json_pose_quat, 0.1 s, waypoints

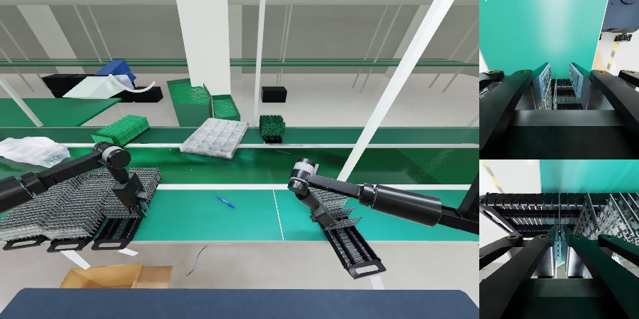R 480 -396 97, 11 -64 -76, 99 17 1, 3. L 532 439 93, 1 0 -100, -100 -2 -1, 30. Base. Camera 107 1 750, 77 0 -63, 0 -100 0
{"right": {"position": [0.480, -0.396, 0.097], "rotation": [0.264, 0.607, 0.717, -0.220], "gripper": 0.003}, "left": {"position": [0.532, 0.439, 0.093], "rotation": [0.003, -0.716, 0.698, -0.002], "gripper": 0.030}, "base": [0.000, 0.000, 0.000]}

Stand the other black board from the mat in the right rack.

{"right": {"position": [0.480, -0.396, 0.096], "rotation": [0.262, 0.609, 0.716, -0.218], "gripper": 0.014}, "left": {"rotation": [0.000, -0.716, 0.698, -0.005], "gripper": 0.033}}
